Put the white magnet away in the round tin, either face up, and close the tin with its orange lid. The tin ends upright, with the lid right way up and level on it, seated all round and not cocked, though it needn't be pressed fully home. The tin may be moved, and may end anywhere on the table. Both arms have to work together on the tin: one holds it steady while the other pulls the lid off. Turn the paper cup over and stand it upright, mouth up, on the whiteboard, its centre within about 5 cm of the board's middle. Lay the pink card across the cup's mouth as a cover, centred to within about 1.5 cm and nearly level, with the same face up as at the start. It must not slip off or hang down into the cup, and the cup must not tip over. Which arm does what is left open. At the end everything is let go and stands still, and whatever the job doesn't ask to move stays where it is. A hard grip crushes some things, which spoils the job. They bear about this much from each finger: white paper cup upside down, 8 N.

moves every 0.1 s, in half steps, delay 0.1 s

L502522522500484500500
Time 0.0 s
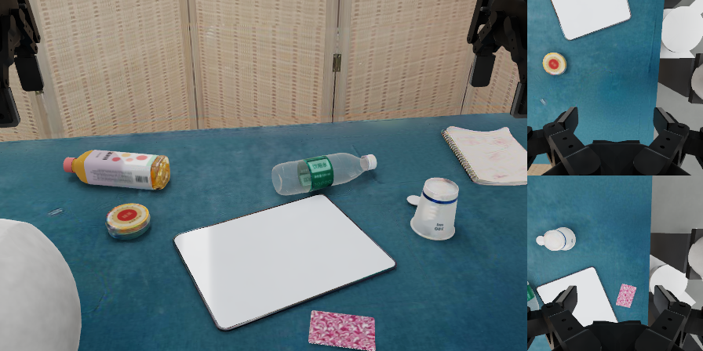C532 R566555376500600497511497401085e576469260 L438552364502600500514500401085e452469246

L504542545500468500500
L505574575498448500500
L509602595496436500500
L510620607492428497500
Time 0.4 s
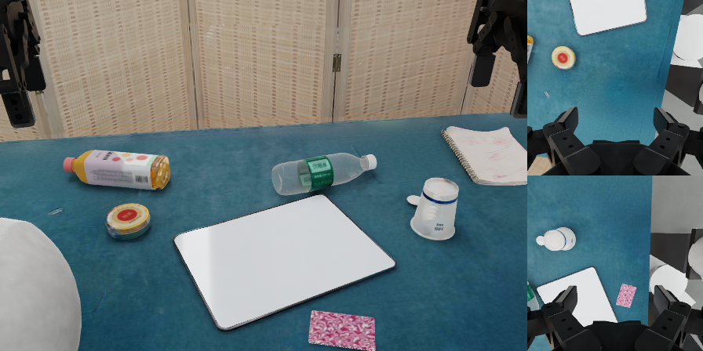C532 R566555376500600497511497401085e576469260 L438556370500600503529503404085e452467252

L511624614492424497500
L511620618492422495500
L510614622492422495500
L510612622495422493500
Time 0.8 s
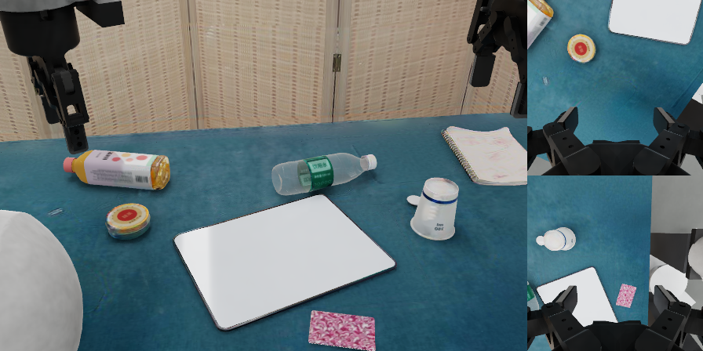C532 R566555376500600497511497401085e576469260 L440572384499600503562503422085e452462274

L510612624494422495500
L508612623496422496500
L504614621496424498500
L502616607496436500500
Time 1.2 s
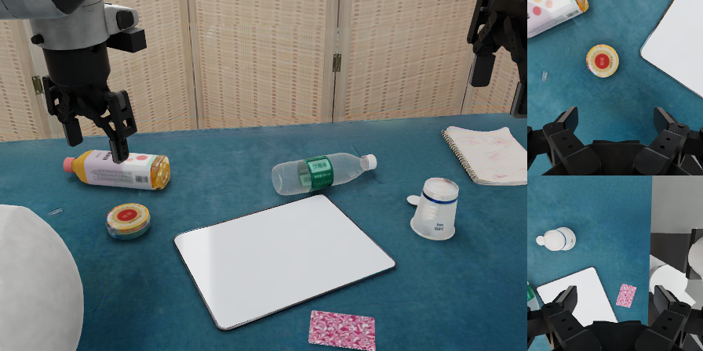C532 R566555376500600497511497401085e576469260 L442587401500600502588500452085e448463299

L499616590496446500500
L500608560496466500500
L500596538498480502500
L498574520498490502500
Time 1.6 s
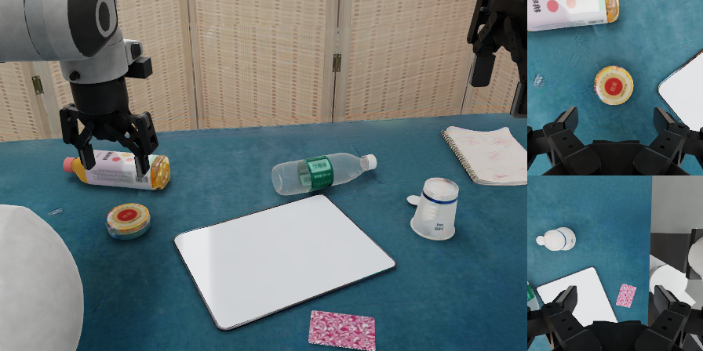C532 R566555376500600497511497401085e576469260 L442603412501600500597499475085e444469318

L497554512500494502500
L497530510
L497516508
L497510508
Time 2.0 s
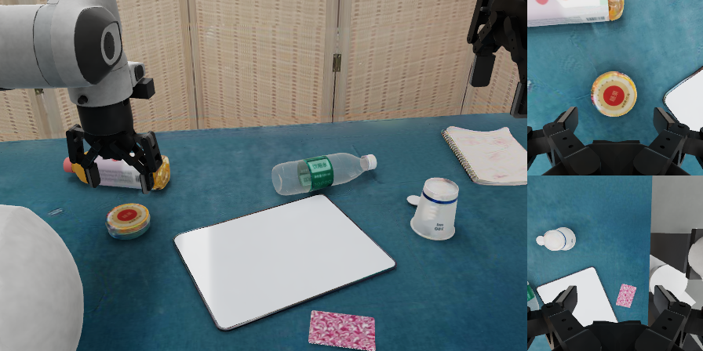C532 R566555376500600497511497401085e576469260 L442610413502600500597498478085e442472324

L497508506
L497508506
L497510506
L497510506
L498510504
L498510504
L498510504
L498510504
L498510504
L498510504
L500508504
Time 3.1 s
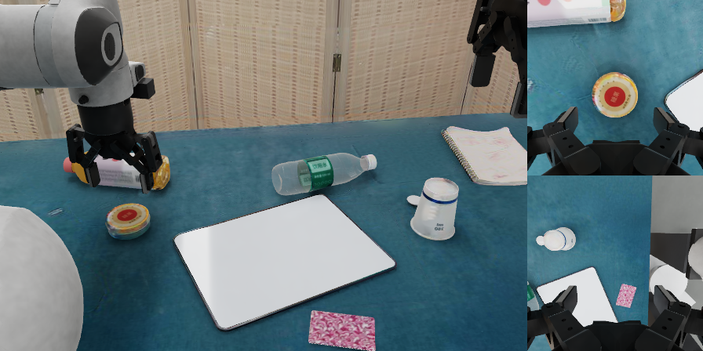C532 R566555376500600497511497401085e576469260 L442610414501600500598499478085e442473324

L500506504
L498504504
hold
hold
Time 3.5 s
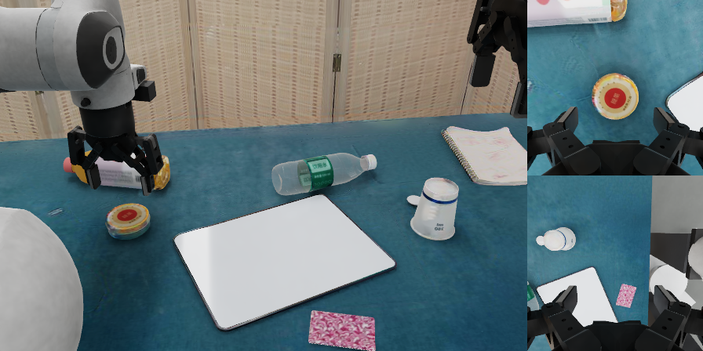C532 R566555376500600497511497401085e576469260 L442611414500600500598500479085e442473325

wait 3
L500520500
L500540500
L502556500
L502562500
L502554500
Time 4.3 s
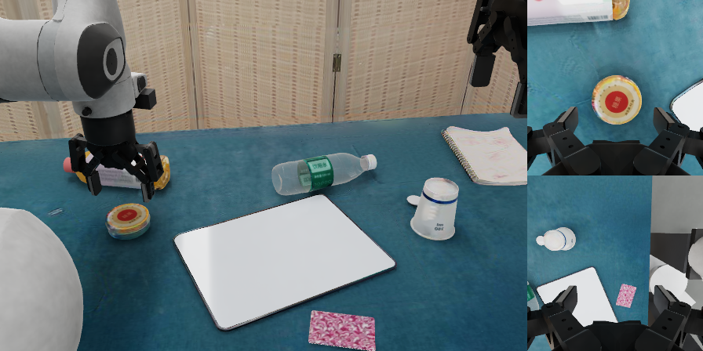C532 R566555376500600497511497401085e576469260 L442616414500600500598500479085e442475328

L502542502
L500528504
L500518504
L500512504
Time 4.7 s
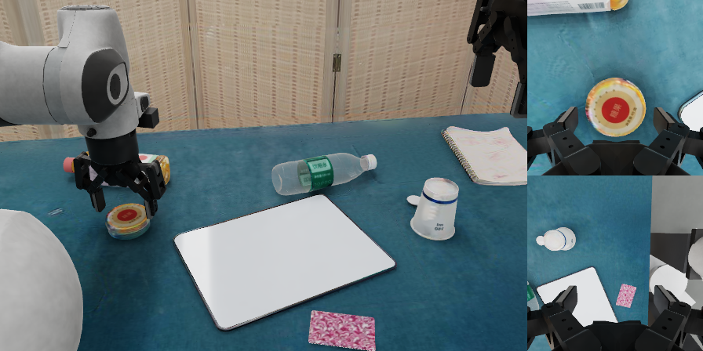C532 R566555376500600497510497401085e576469260 L442623414501600500598499478085e441479333

L500510504
L500506502
L500506502
hold
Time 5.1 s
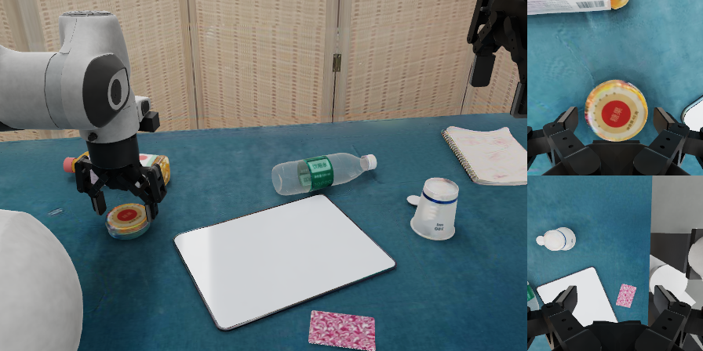C532 R566555376500600497510497401085e576469260 L442625414501600500598499478085e441480334

hold
hold
hold
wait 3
R470516517499502508500 L500498500500500500460
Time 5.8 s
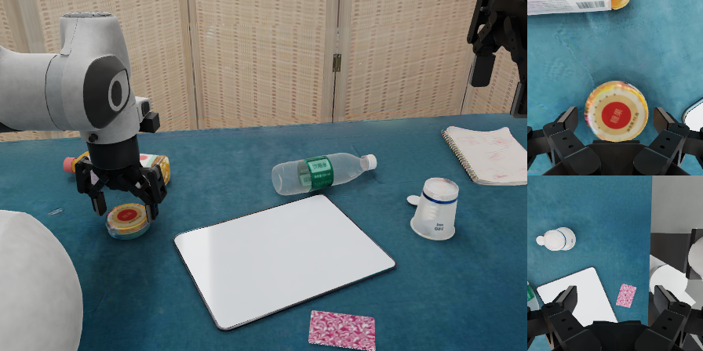C532 R566555376500600497510497401085e576469260 L442625414500600500598500479085e441480334

R440534534500502518500 L500498500500500500460
R400558555499504530500 L500500500500500500460
R373582568494506536500 L500500498498500500460
R362598577492506539500 L500502496498500500460
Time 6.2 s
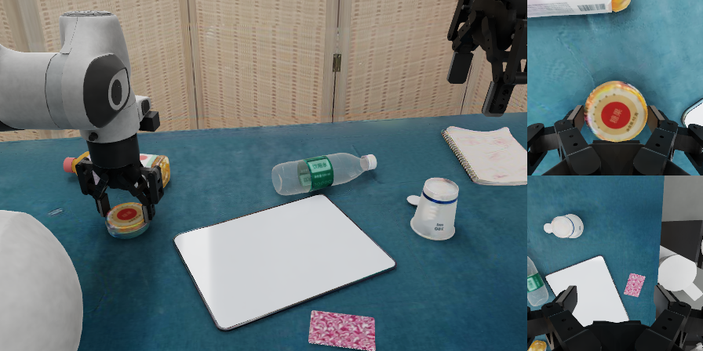C532 R558557381491600501510502400085e577467265 L442625415500600500598500479070e441480334

R359604581490506539500 L500500498498500500460
R361602585490506541500 L502462498
R363596589492504541500 L504426500498498498490
R364592593494504540500 L532416517495492473490
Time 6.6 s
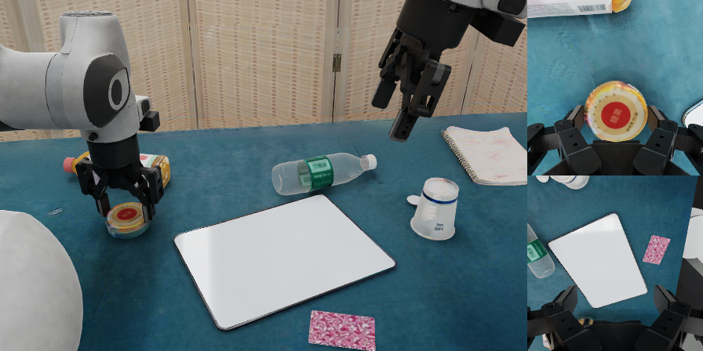C532 R536570391470595500505502400085e576462284 L442624415500600501598500479070e441479334

R364592597494504540500 L563416532493484451490
R362594597496504538500 L578440540492482437490
R362596599496504538500 L576468544493482433490
R362598599498504538500 L565490538492486441490
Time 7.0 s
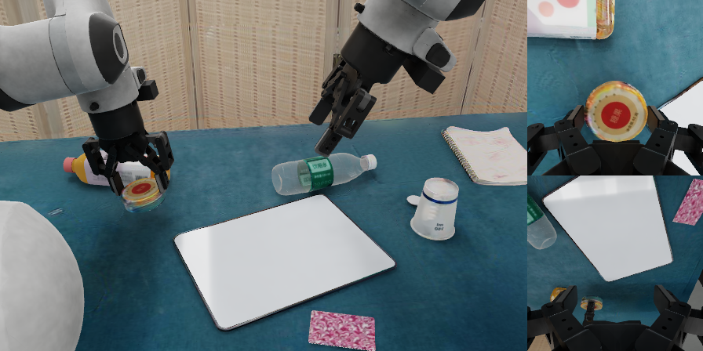C532 R516581402450586500501501400085e569462307 L450614420520598499597480488070e439478331

R361598601498504538500 L559504538493488447490
R359600601500504538500 L549506531496492457490
R356600600500504538500 L544500526497494466490
R353602588500502536500 L532492517500498476490
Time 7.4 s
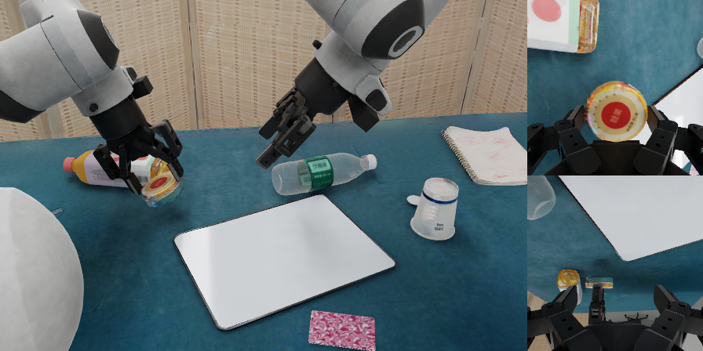C532 R496593415434575502497500400085e558469328 L456615425540592497591460496070e433482335

R353604580499502532500 L525484511502500482490
R374596560500500524500 L520480506503502486490
R393586544500500516500 L518478502503502486490
R419568530501500510500 L516480502503502486490
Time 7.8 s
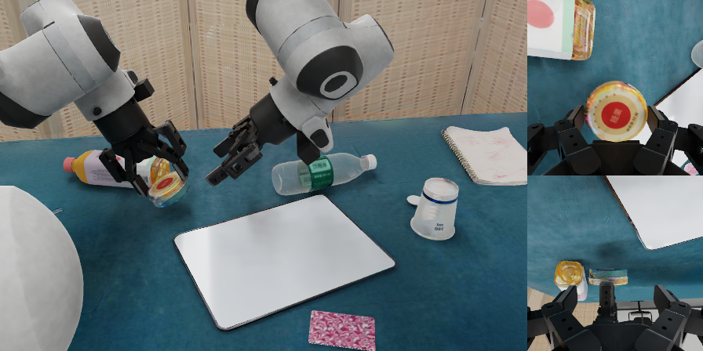C532 R476607423425566502496499400085e549482344 L458616426544590498590456498070e432484337

R439550524501502506500 L514480499501502488490
R452540519 L512480499501502488490
R456536516 L514480499501504488490
R458536514 L512482499503502488490
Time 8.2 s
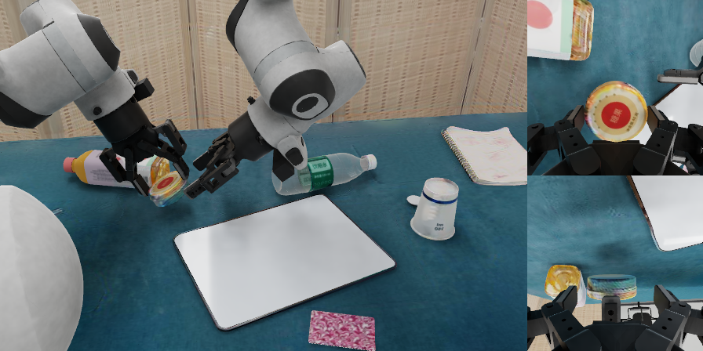C532 R467613425423564501496498400085e544489350 L458616426544590497590456498070e431484337

R461536512 L512482501503502488490
R467536511 L512482499503502488490
R471534511 L514482499503502488490
R477530510 L514482499503502488490
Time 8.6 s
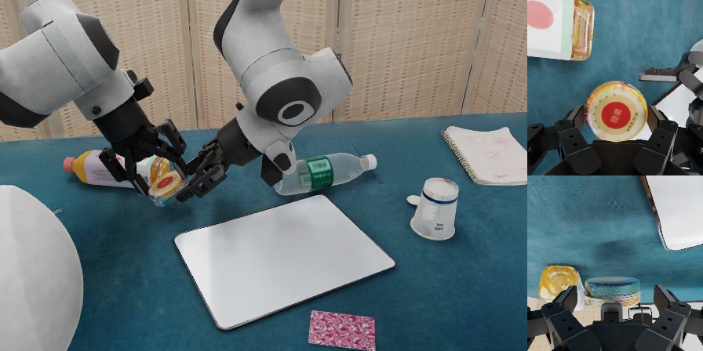C532 R463616425423563501496498400085e542492351 L458616426544590497590456498070e431484337

R481526510 L514482499503502488490
R485520511 L514482499503504488490
R489518509 L510484499503504492490
R489516509 L506488499
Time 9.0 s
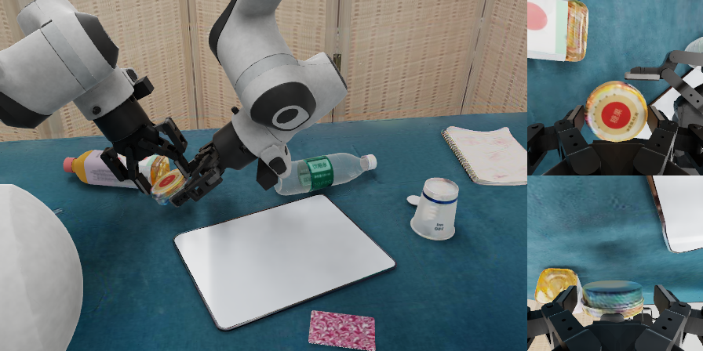C532 R462617426423563501496498400085e541493352 L459615427547588498588453497070e431484337

R491516507 L506490499
R491516507 L506490499
R491516507 L504492498
R491516507 L502492498
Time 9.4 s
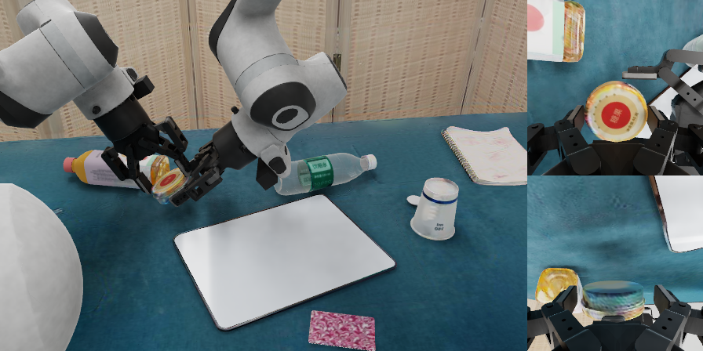C532 R461617426423563502496498400085e541493352 L459615427548588498588452496070e431484337

R491516507 L500492498
R491516505 L500494498
R494512503 L500494498
R496506502 L500494498
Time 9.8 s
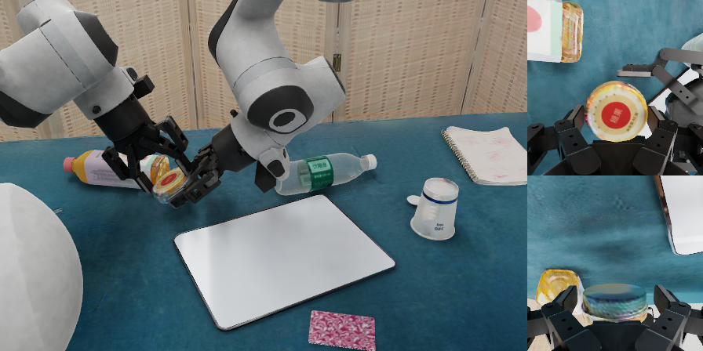C532 R461619426422563503496499400085e541494353 L460614427548588498588452496070e431484337

L500494498
R500496502 L500494498
R500494502 L500494498
R500494500 L498494498
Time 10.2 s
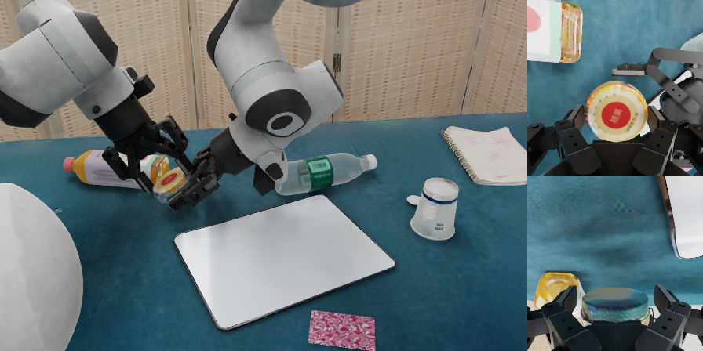C532 R460620427422563503496499400085e540496354 L460614427548588498587452496070e431484337

R502496500 L498496498
R502496498 L498496498
R502496498
R502496498
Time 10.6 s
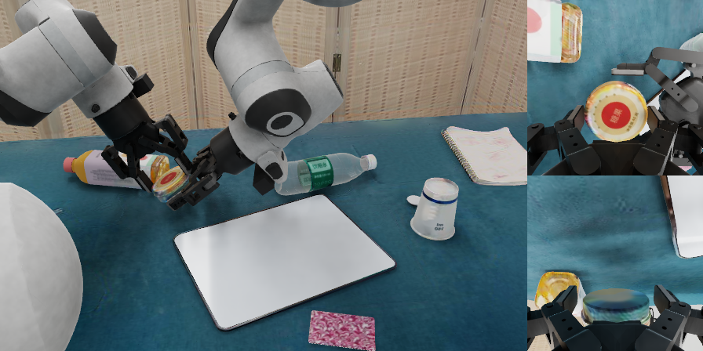C532 R460620427422563503496499400085e540496354 L460614427548587498587451496070e431484337

R502496498
R502496498
R502496498
R502496498
R502496498
R502496498
R502496498500500500460
R502496498500500500460
R502496498500500500460
R502496498500500500460
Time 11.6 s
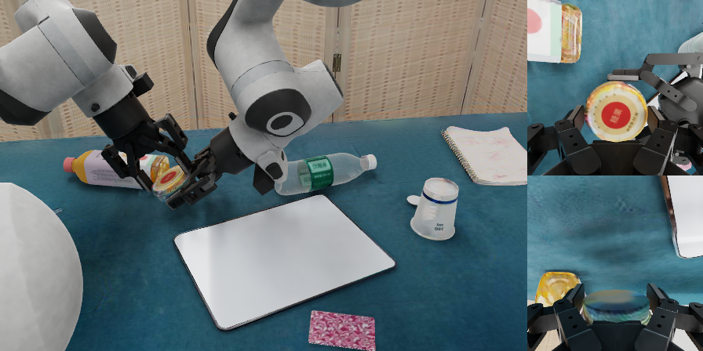C532 R460620427422563503496499400069e540496354 L460614427548587498587451496070e431484336

R502496498500500500460
R502496498500500500460
R502496498500500500460
R502496498
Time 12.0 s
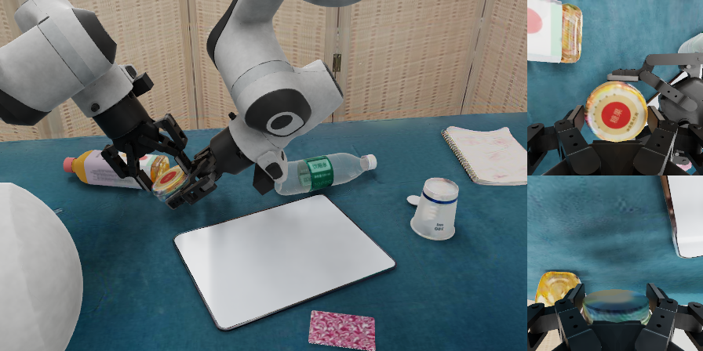C532 R460620427422563503496499400068e540495354 L460613427548587498587452496070e431484336

R502496498
R502496498
R502496498
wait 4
L494490499
L486478501
L478462502
L468448501
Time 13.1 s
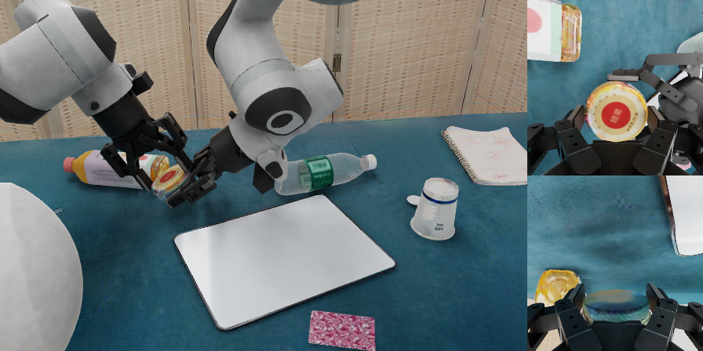C532 R460619427422563503496500400068e540495353 L459612427548588498587452496070e431483336

R504508498 L460434500
R508516499 L456424502
R516538500 L446410501
R522560502 L438398502
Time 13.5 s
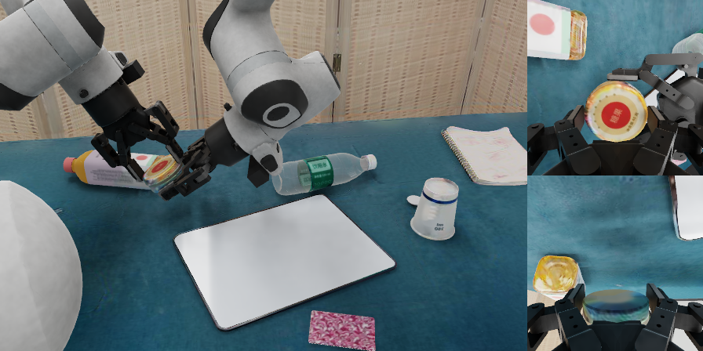C532 R458616427421562503496500400068e541494352 L456606426549587498587451496070e431480332

R512560503 L406422475502500524490
R500558502 L379452448501500548490
R494552503 L371486425502500562490
R489548507 L376504413501498568490
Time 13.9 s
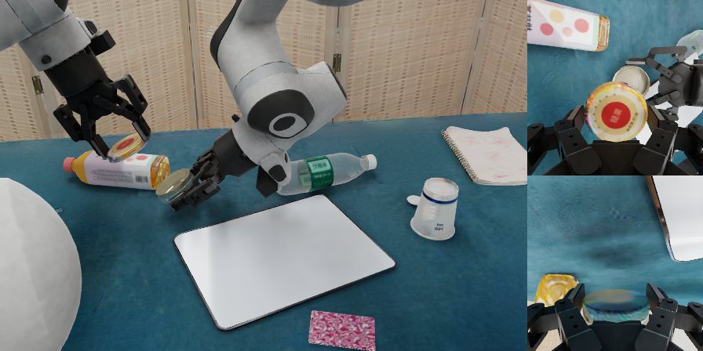C532 R462621426423563503495499400068e541495353 L442595422539592498592461495070e433474324

R487540511 L401508424502498560490
R487536513 L420508438503498553490
R484532517 L444504460504498539490
R484530517 L456500478505498531490
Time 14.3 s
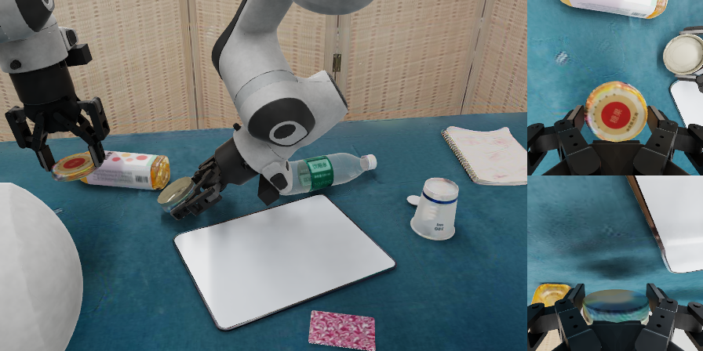C532 R462624425423564503495499400068e540496354 L426597409511599498599489495070e438468315

R484526517 L472498495504498520490
R484526517 L483496506505498515490
R484524517 L488496515505498511490
R484524517 L490496517503500508490
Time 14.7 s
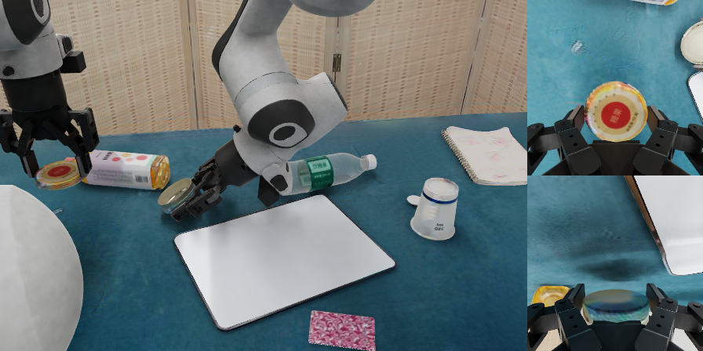C532 R462625425423564503495499400068e540497355 L423597405504600498600496496070e439467312

R484524517 L492496517503500508490
R484524517 L492494517503500508490
R486522515 L492494517503498508490
R489516511 L490494517503498508490
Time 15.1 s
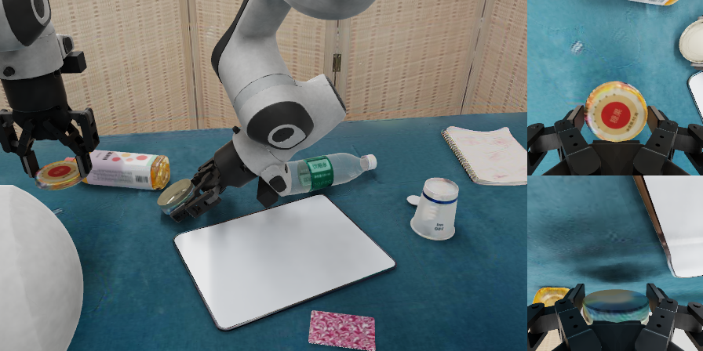C532 R462626426423563503496499400068e540498355 L423597405504600498600496495070e440467312

R491508507 L490494517503498508490
R496500504 L490496517503500508490
L490496517503500508490
L490496517503500508490
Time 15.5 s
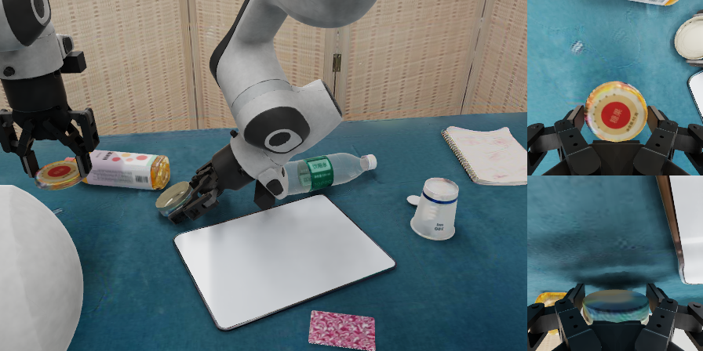C532 R461628427422563503496499400068e539500357 L423597405503600498600496496070e440467312

L492496517503498508490
L492496517503498506490
L494496516504498504490
L495496514
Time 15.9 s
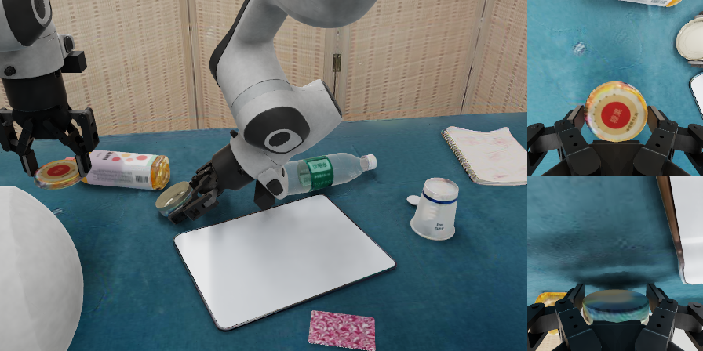C532 R460628427422563503495499400068e539500357 L423597405502600499600498496070e440467312

L495496514
L495496512
L495496512
L495496512
L497496512
L497496512
L497496512
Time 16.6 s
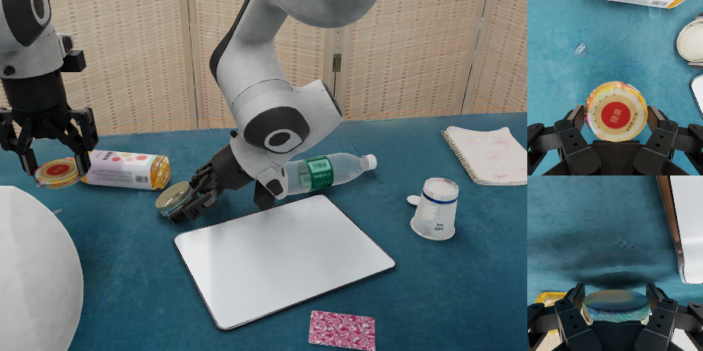C532 R460628427422563503495499400068e539500357 L422597406502600500600498496070e440467312

L497498510
L497498510
R500498500500498500517 L495498510
R500498500500498500517 L495498510
R500498500500498500517 L497498510
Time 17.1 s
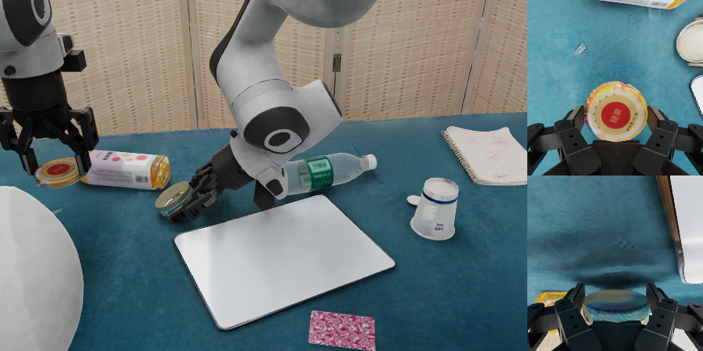C532 R460628427422563503495499400070e539500357 L422597406502600500600498496070e440467312

R500498500500500500513 L497498510
L497498510
L497498510
L497498510
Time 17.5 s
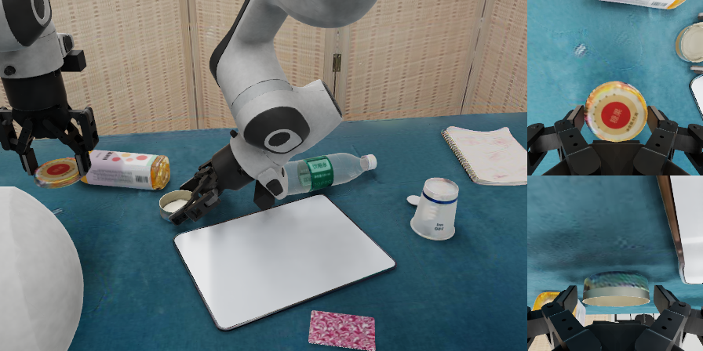C532 R460628427422563503496499400085e539500357 L422597406502600500600498496070e440467312

L497498508
L497498508
L497498506
L497498506
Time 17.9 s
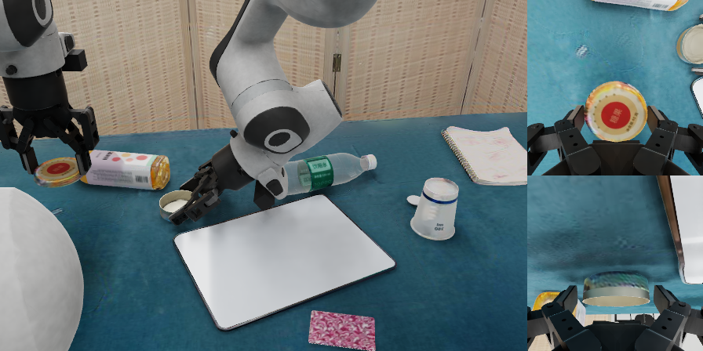C532 R460628427422563503496499400085e539500357 L422597407501600500600499496070e440467312

L497498506
L497498506
R530474499 L497498506
R560450498 L498500504
R607424496497504494500 L500500502
R646406486491508487500
R677410477479522472500
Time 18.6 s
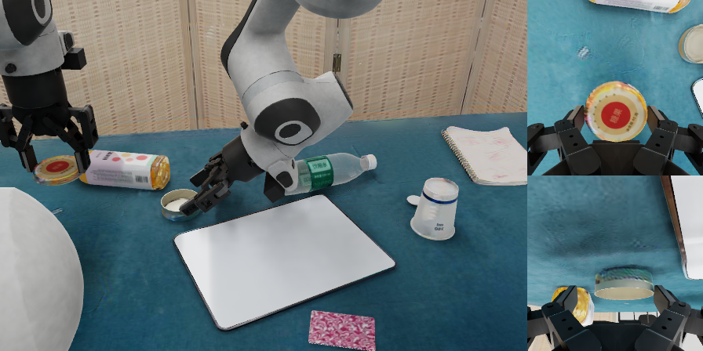C532 R467624431423564506493501400085e543497355 L422597407500600501600500496070e440467312

R692420471468534461500
R694434469461544450500
R690446468459548446500
R686454472459552444500
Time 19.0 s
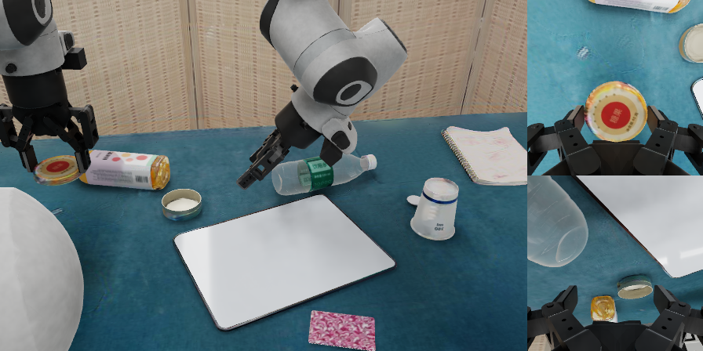C532 R495613433438578508476491403085e550484347 L422597407500600501600500496070e440467312

R683458474461552444500
R683460478463554442500
R683460480463554444500
R681458478461556446500
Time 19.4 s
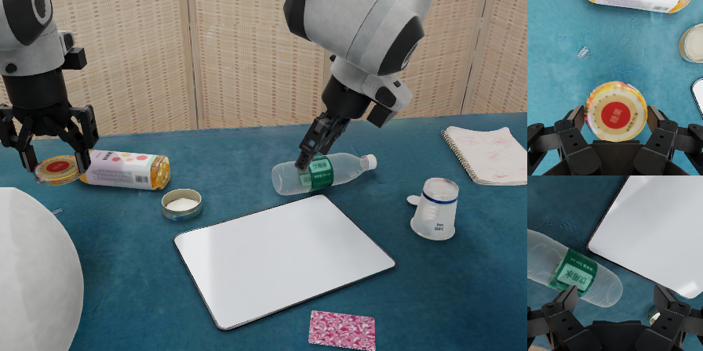C532 R524608434466594505448486416085e553477340 L422597407500600501600500496070e440467312

R681458480461556446500
R680458486461556444500
R678456493461556444500
R651488499469548451500
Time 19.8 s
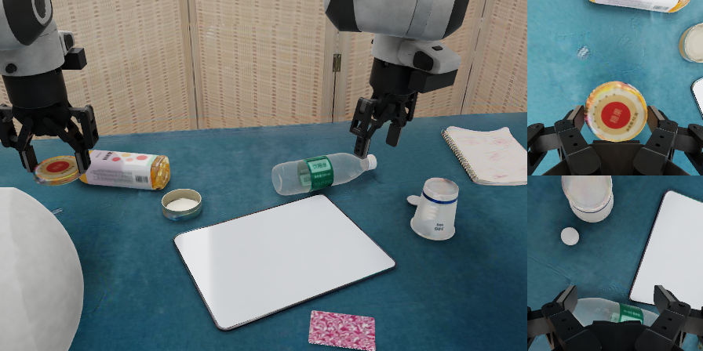C532 R551602432492599493425489435085e555475338 L422597407500600500600500496070e440467312

R628528505472540455500
R582568504481526466500
R550592503486516475500
R528584503490510481500
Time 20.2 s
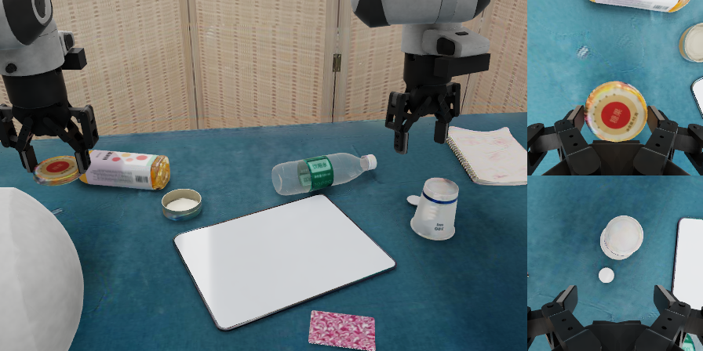C532 R568603432505598482413495450085e554478342 L422597407500600500600500496070e440467312

R516564506493508485500
R509534507497508490500
R507512509501508494500
R507500509500508496500
